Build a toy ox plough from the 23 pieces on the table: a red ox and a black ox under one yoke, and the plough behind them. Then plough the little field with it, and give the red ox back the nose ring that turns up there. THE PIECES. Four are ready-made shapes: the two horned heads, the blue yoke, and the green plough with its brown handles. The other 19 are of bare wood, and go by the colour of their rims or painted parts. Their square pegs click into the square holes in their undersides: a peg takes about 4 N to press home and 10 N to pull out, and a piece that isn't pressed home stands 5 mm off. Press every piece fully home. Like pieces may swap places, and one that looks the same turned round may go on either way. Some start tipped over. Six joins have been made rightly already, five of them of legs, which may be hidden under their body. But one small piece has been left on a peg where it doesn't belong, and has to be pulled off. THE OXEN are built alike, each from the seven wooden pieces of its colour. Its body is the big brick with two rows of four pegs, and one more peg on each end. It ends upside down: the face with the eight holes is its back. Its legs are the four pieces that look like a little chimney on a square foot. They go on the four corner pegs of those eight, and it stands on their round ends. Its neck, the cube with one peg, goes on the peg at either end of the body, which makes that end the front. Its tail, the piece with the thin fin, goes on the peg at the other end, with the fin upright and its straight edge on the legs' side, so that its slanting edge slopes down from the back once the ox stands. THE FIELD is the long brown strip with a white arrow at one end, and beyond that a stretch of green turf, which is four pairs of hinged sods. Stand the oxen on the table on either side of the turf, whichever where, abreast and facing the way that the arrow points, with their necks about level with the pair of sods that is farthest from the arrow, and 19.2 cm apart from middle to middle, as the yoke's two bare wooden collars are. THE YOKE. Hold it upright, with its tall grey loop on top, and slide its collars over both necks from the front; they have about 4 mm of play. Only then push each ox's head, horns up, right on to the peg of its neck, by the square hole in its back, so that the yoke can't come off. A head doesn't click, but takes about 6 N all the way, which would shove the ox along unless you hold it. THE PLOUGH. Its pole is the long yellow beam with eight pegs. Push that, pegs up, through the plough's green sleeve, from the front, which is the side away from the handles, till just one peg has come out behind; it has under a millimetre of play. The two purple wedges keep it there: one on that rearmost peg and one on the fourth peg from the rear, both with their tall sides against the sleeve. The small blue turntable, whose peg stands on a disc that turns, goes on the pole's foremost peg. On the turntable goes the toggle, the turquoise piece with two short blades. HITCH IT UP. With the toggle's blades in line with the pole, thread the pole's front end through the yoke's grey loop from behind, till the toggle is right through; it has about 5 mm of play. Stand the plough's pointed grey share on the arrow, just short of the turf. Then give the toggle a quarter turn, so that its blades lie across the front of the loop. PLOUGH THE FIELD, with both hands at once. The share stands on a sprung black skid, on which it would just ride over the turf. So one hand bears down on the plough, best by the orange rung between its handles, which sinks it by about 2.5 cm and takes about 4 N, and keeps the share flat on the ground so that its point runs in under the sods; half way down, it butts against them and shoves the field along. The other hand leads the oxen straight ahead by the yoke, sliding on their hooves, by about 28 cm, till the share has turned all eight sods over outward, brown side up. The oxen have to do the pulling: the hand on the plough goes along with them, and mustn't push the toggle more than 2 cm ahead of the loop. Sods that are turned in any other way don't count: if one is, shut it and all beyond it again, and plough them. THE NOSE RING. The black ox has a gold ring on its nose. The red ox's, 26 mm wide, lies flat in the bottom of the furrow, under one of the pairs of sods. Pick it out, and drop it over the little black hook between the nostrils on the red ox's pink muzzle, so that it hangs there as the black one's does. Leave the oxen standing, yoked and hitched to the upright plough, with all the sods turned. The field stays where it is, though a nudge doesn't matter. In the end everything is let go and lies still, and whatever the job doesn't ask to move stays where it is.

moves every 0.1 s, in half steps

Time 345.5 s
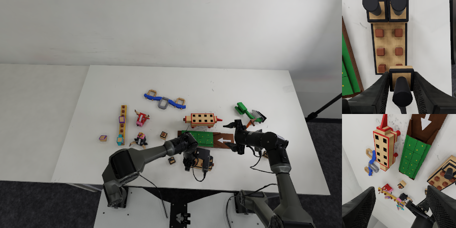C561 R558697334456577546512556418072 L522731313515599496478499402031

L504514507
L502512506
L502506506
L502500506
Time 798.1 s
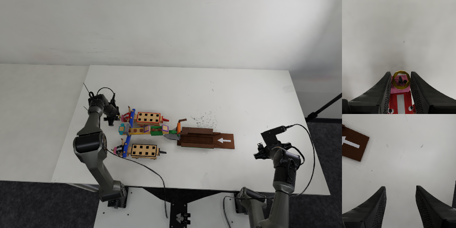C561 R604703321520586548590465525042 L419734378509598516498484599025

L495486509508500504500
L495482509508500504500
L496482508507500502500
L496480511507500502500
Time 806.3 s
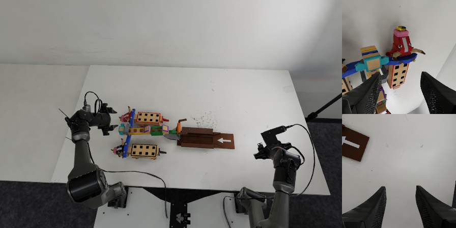C561 R604703321520586548590465525042 L427704360527585545494455589054

hold
hold
hold
hold
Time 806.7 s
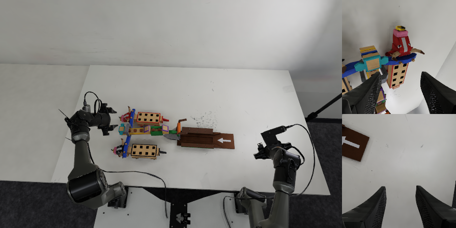C561 R604703321520586548590465525042 L427704360527585545494455589054

hold
hold
hold
hold
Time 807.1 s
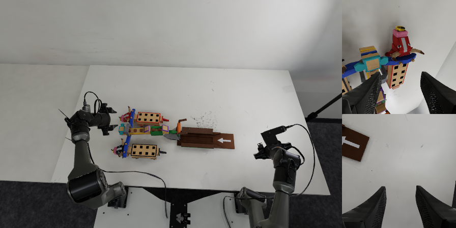C561 R604703321520586548590465525042 L427704360527585545494455589054

hold
hold
hold
hold
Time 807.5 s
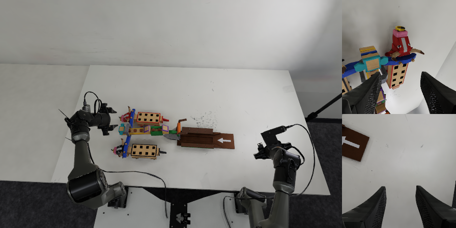C561 R604703321520586548590465525042 L427704360527585545494455589054

hold
hold
hold
hold
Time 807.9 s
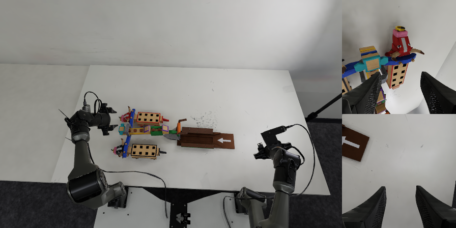C561 R604703321520586548590465525042 L427704360527585545494455589054

hold
hold
hold
hold
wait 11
done
